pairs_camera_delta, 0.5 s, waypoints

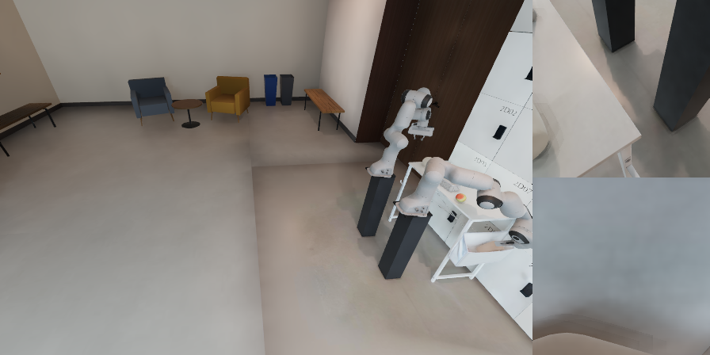R 1740 482 1808, 1 30 95, 100 -6 1, 6. L 1436 -365 2325, -16 97 17, -89 -22 40, 39. Camera 1206, 0 -83 -56

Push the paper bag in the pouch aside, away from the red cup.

R: position x=+11 y=+9 z=+2 rotation rx=+1.9 ry=+22.6 rz=-7.6 grip=+1 | L: position x=+0 y=+0 z=+1 rotation rx=+0.3 ry=+0.3 rz=-0.1 grip=+1
